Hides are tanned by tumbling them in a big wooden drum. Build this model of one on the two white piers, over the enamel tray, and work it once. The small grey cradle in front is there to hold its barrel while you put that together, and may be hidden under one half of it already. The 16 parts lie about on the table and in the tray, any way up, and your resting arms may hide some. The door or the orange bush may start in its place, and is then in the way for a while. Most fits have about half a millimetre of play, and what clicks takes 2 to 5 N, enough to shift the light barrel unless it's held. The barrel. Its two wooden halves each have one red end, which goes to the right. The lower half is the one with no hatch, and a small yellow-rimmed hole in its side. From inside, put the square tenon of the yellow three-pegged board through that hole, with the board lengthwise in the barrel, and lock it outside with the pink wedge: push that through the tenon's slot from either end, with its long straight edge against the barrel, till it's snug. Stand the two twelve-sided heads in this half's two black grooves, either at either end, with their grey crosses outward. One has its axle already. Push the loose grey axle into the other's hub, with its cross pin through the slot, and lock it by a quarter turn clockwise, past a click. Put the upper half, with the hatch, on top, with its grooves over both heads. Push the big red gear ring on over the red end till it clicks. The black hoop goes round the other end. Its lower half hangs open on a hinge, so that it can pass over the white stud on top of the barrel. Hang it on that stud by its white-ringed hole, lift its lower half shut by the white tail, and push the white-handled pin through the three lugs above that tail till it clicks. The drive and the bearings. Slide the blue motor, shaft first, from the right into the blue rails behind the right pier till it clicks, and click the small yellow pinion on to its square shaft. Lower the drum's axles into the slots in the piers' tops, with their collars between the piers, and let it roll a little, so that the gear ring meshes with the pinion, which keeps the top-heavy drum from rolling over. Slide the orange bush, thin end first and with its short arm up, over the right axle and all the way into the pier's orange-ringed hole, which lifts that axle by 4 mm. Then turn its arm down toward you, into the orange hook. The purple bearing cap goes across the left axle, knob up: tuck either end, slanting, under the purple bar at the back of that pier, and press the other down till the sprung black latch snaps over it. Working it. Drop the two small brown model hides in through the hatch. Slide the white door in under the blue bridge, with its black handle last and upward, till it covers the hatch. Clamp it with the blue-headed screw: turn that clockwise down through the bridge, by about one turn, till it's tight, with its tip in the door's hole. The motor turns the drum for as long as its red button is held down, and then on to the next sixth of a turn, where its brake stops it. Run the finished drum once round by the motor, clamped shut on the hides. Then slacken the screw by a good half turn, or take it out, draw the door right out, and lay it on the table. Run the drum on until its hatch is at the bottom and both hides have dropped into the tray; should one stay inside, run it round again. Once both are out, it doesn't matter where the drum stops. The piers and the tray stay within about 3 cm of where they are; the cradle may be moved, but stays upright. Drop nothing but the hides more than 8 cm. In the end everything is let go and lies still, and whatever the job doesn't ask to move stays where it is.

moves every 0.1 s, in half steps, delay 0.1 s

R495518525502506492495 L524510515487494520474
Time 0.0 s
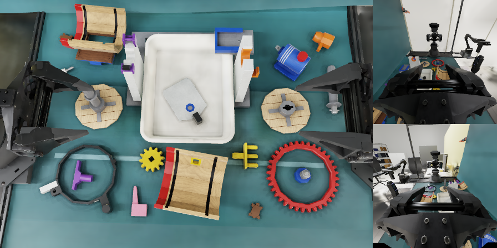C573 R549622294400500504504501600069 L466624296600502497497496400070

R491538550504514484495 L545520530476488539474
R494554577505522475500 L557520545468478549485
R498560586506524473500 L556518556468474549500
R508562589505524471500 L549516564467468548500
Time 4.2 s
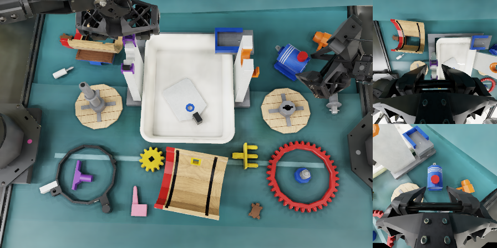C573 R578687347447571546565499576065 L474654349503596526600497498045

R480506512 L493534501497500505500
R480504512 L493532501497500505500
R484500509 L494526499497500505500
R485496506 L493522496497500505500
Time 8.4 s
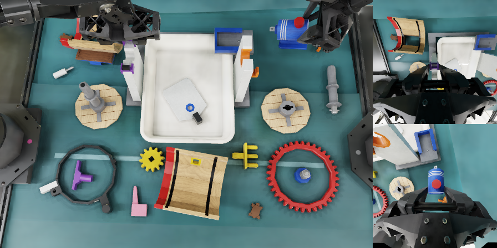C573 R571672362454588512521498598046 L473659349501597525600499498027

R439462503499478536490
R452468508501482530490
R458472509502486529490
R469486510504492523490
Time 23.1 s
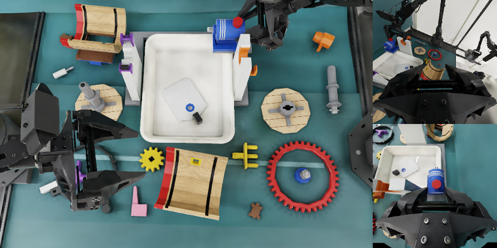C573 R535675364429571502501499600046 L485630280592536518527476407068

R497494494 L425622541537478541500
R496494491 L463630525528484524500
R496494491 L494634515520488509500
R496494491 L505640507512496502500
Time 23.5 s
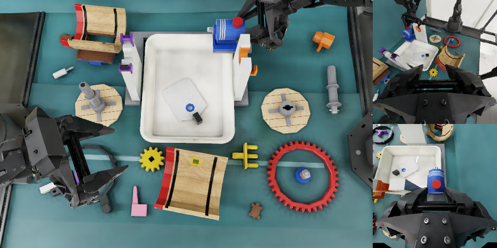C573 R535675364429571502501499600046 L475649286581547536541498409068

R498494492 L502640505511502501500
R495494493 L488640505506508506500
R495494493 L477642504502512508500
R496494491 L486630513501512510500
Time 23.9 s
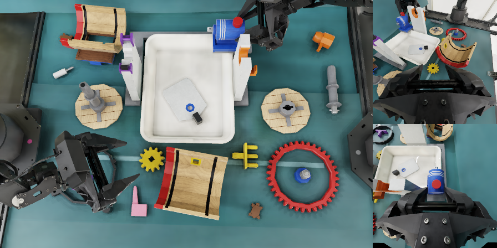C573 R535675364429571502501499600046 L476672285581546536541499409068

R496494491 L501616523500510512500
R496494491 L502572526501504510500
R497494494 L493536521503500506500
R496494491 L488514514
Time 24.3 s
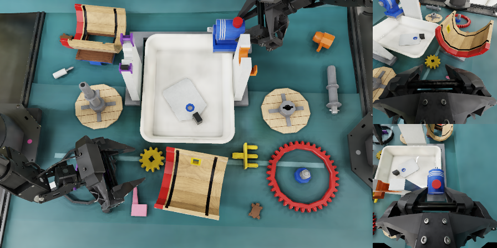C573 R535675364429571502501499600046 L477688286581550531537499407068

R496494491 L487510511
R496494491 L489506512
R495494493 L487506511
R496494491 L490506510
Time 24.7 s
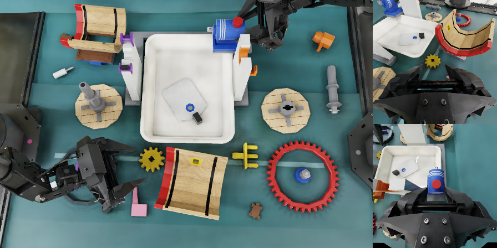C573 R535675364429571502501499600046 L477689286581550531537499407068

R496494491 L493504508
R497494494 L496502503
R496494491 L496502503
R495494493
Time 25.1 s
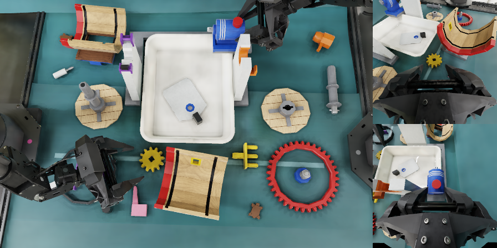C573 R535675364429571502501499600046 L476689287581550532537500407068

R495494493
R495494493
R495494493
R496494491 L512510507
R496494491 L525516512
R496494491 L530520516502500501500
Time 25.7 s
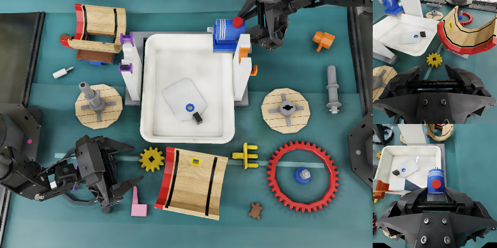C573 R535675364429571502501499600046 L476691288580550532536501407068

R495494493 L533512514
R496494491 L527506506
R495494493 L526504503
R498494492 L524504502
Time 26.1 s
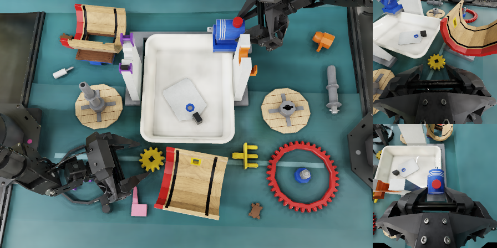C573 R535675364429571502501499600046 L480694290580551532536502407068

R496494491 L525504505
R495494493 L524504506
R496494491 L523506504
R497494494 L521504503
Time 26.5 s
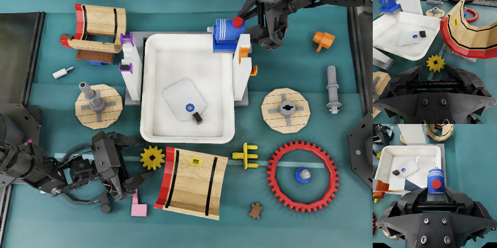C573 R535675364429571502501499600046 L482695291580551532536502407068

R496494491 L518500501
R496494491 L513496501
R496494491 L512496500
R495494493 L512496500
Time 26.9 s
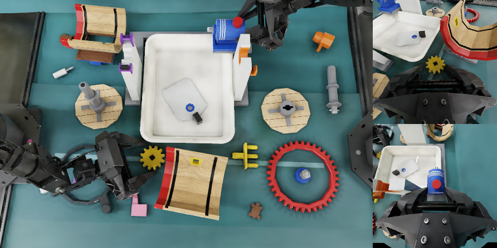C573 R535675364429571502501499600046 L483696291580551532536502407068

R497494494 L510496499
R497494494 L509498500
R495494493 L506498501
R495494493
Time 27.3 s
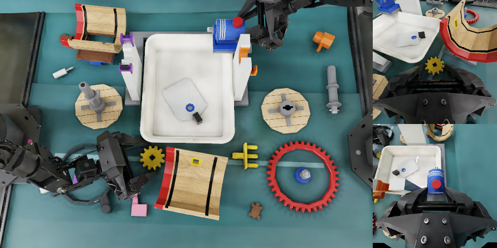C573 R535675364429571502501499600046 L484696291580550532537501407068

R496494491 L500500500500500500478
R495494493 L500500500500498500478
R496494491 L500500500500498500487
R496494491 L501498498500500500488
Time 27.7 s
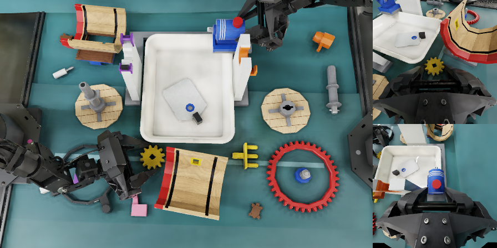C573 R535675364429571502501499600046 L485695292580550533537501407059

R498494492 L499500497502502501488
R495494493 L499498497502500501488
R495494493
R495494493
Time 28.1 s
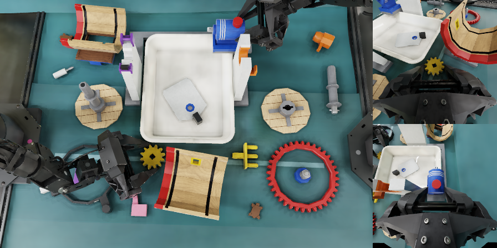C573 R535675364429571502501499600046 L485695292580550533538501407059

R495494493
R495494493
R495494493
R496494491
R496494491
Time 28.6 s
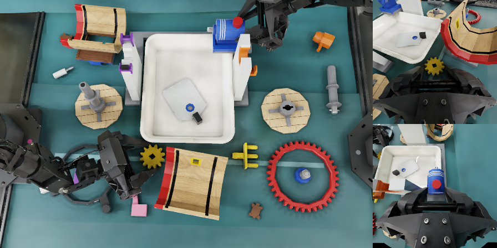C573 R535675364429571502501499600046 L484695292580551534538502408059

R496494491
R495494493
R496494491
R496494491 L491476491
R495494493 L482454483
R495494493 L463460443496506500490
R495494493 L447480414492510502490
R495494493 L464498391485526506490
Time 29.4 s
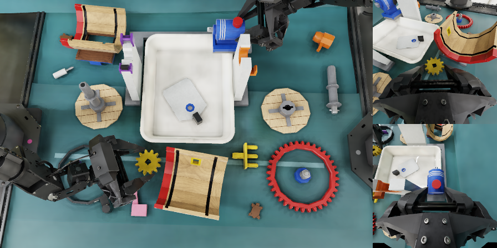C573 R535675364429571502501499600046 L482689285581550531536499407059

R498494492 L489502387480536507490
R495494493 L503500395479540509490
R495494493 L509496388477544508490
R496494491 L503490383479546509490
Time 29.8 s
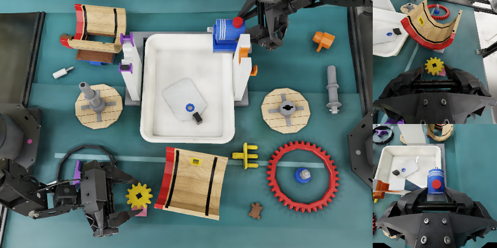C573 R535675364429571502501499600046 L479689265582557507515490402059

R495494493 L499486383483548511490
R497494494 L484482379488554514490
R496494491 L474478374490560515490
R496494491 L460476382498562517490
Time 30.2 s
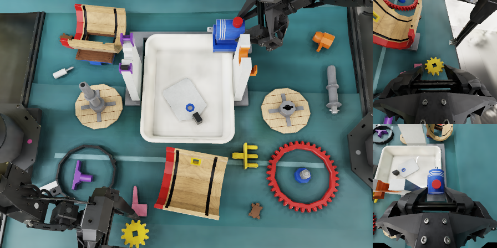C573 R535675364429571502501499600046 L477687245574563477486480403059

R495494493 L453474392505564516490
R496496491 L446474415515562515490
R497494494 L446474436523560513490
R497494494 L452474467534556509490
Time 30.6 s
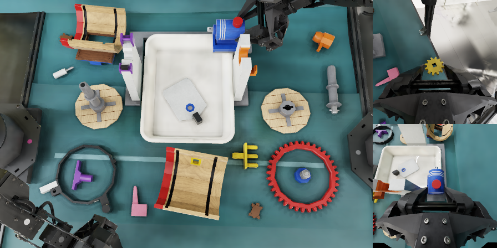C573 R535675364429571502501499600046 L467685227553572455453481414059

R496494491 L459472487538550505490
R495494493 L478466515546540500490
R496496491 L492460535551534494490
R496494491 L514468562559528489490
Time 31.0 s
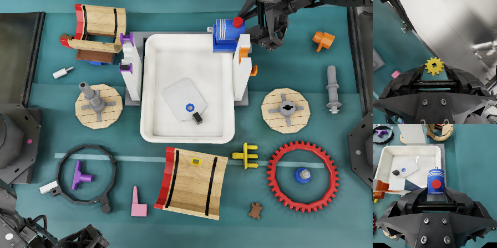C573 R535675364429571502501499600046 L459681227536585462429499429059

R497496494 L528476582560524487490
R496496491 L536494600558526491490
R497494494 L537510612557528497490
R497494494 L534518624554528505490
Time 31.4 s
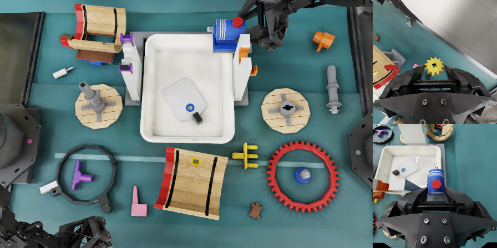C573 R535675364429571502501499600046 L461679240536592487417525450059

R496494491 L527522629553528511490
R496494491 L514526631552528517490
R498496492 L506528634552526522490
R497494494 L495526634551526528490
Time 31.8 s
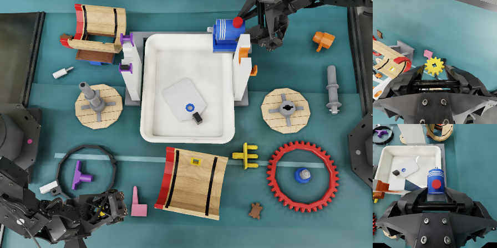C573 R535675364429571502502499600046 L465682261531595510408533479059

R497494494 L488520633551526533490
R496496495 L481516634548526538490
R497494496 L475512632545526539490
R497494496 L476508626542524544490
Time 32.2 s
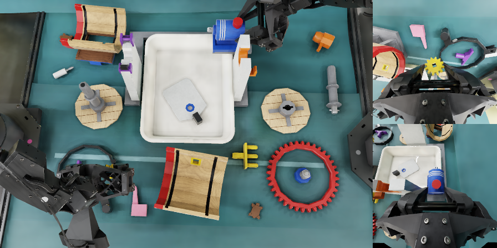C573 R535675364429571502502499600046 L464684282519593533402517507059

R497496496 L479504621540524547490
R497496496 L501518581527514533490
R497496496 L526530540514504517490
R497496496 L529536514506500506490
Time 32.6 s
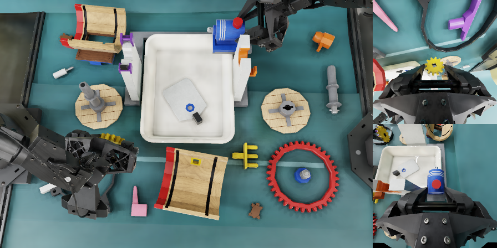C573 R535675364429571502502499600046 L462686299504587549403492522059

R496496498 L516536509
R498496499 L507522508
R496496498 L501510510
R498496499 L501504510
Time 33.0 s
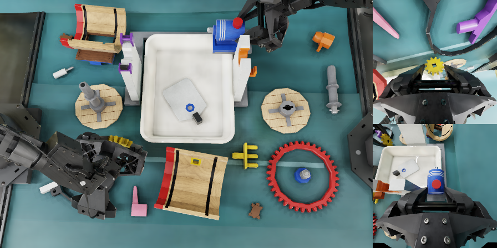C573 R534675364429571502502499600046 L465691299504586550404490525059

R496496498 L499504511502494501490
L499504511502494501490
L501502510500494500490
L501502510
L498502508
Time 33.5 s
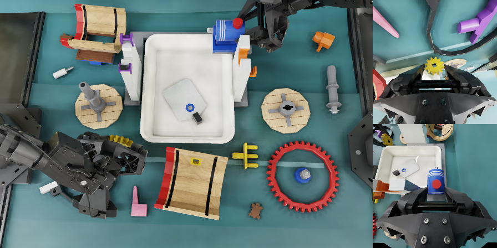C573 R534675363429571502502499600046 L465691300503586551403490523059

L498502504
hold
hold
L499502502502500501514
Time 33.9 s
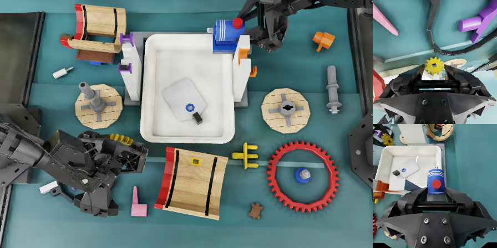C573 R534675363429571502502499600046 L465691300503586551403490523059

L499502502502500501510
L497500501500500500507
hold
hold
